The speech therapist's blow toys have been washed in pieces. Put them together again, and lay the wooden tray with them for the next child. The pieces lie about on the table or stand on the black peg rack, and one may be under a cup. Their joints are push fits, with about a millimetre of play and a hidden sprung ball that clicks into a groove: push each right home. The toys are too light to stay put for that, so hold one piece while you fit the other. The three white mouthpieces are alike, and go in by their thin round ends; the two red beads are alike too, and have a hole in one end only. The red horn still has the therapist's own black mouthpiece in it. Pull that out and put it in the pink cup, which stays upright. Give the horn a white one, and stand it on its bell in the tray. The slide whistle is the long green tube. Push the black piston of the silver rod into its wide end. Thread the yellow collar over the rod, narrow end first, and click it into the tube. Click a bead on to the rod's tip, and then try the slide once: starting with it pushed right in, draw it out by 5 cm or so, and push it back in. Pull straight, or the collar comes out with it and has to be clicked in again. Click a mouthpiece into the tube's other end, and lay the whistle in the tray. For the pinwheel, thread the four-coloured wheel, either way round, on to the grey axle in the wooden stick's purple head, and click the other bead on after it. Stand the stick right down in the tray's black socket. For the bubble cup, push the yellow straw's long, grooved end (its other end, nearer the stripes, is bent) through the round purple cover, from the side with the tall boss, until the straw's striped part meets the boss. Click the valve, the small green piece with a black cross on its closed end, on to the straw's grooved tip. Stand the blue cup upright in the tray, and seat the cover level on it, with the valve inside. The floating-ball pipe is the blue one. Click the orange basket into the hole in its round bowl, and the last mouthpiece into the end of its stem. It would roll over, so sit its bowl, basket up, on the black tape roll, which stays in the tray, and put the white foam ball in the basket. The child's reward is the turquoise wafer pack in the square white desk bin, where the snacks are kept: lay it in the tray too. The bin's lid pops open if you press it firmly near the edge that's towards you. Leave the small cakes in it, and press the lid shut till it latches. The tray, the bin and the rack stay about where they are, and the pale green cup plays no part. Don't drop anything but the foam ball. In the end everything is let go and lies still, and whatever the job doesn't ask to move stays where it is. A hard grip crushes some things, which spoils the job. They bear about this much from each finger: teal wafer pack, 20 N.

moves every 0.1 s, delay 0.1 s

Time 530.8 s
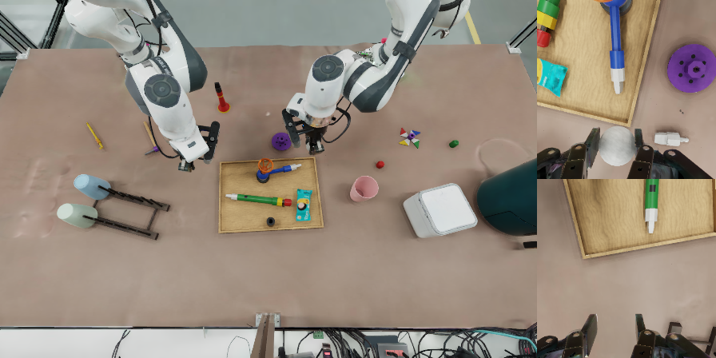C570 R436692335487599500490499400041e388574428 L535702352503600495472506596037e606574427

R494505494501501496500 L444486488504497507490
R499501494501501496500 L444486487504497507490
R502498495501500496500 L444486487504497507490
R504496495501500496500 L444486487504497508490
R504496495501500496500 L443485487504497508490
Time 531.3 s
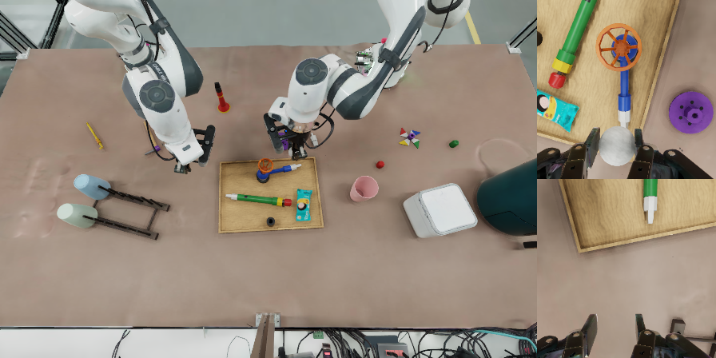C570 R432695335487599501489499401041e387574428 L519698345496600493469505595037e601578421

R504496495501500496500 L447486489504497508490
R504496495501500496500 L451488491504497507490
R504496495501500496500 L456490494504498506490
R504496495501500496500 L462491496505498505490
R502496494500499497500 L469492500505499504490
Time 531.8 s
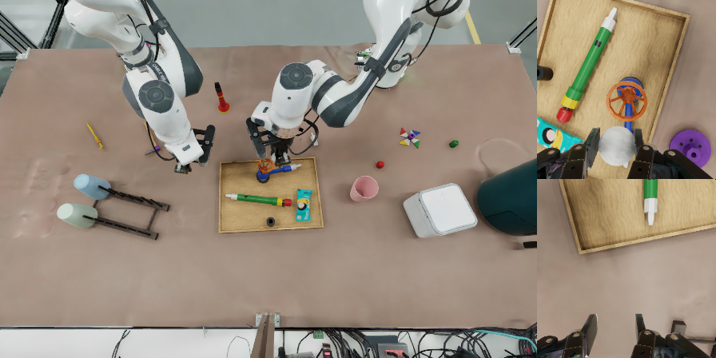C570 R433695335488599501489500401041e387574428 L504696339489599492466504594037e596584416

R501496495 L473494501505499504490
R501497496 L476495502505499504490
R502498498 L478496503505499504490
R502499498 L479496504505499503490
R502499498 L482498506505500503490
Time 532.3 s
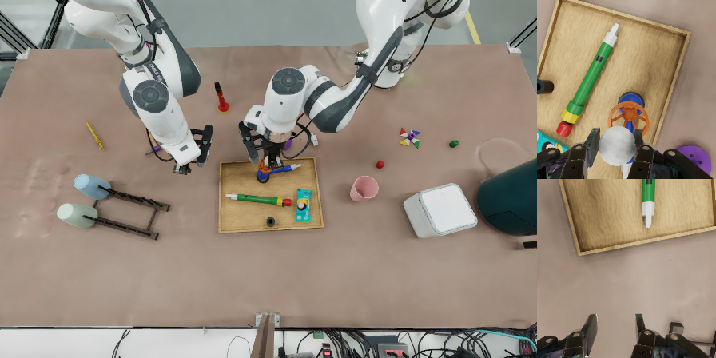C570 R433694334490599501489500401041e387573428 L499696336487599492465503593037e593587414

R502499498 L484500507504500503490
R502499498 L486502508504500503490
R502499498 L487500508504500503490
R502499498 L487497507504500503490
R502499498 L487495506504500503490
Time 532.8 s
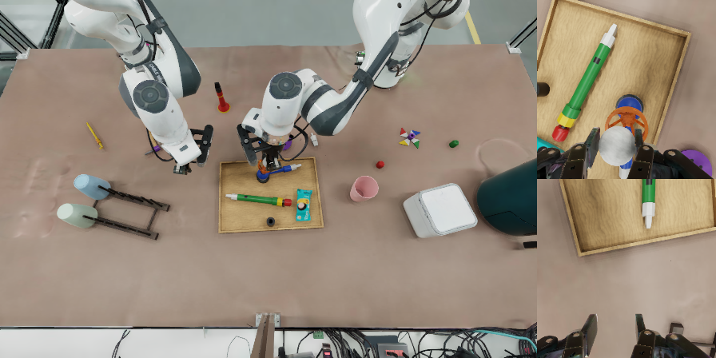C570 R433694334490600501489500401041e387573428 L498699336488599493465502594037e592589412

L487493506503500503490
L487493506503500503490
L488493506503500503490
L488493506503500503490
L488493506503500503490
L488493506503500503490
L488493506503500503490
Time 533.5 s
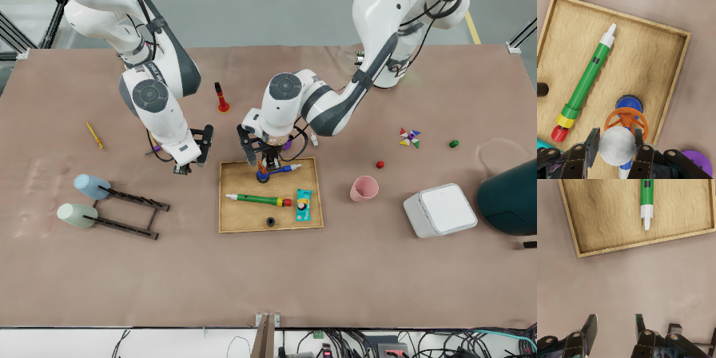C570 R433693334491600500490499401041e387573428 L498699336487599493465502593037e592589412

L489494505503500503490
L493496504503500502490
L497498502
hold
hold
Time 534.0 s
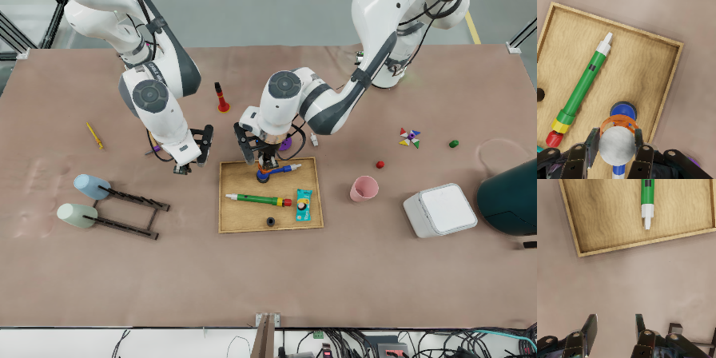C570 R433693334490600501490500401041e387573428 L495697337484599494463500593037e591589412

L501500502
L501500502
hold
hold
hold
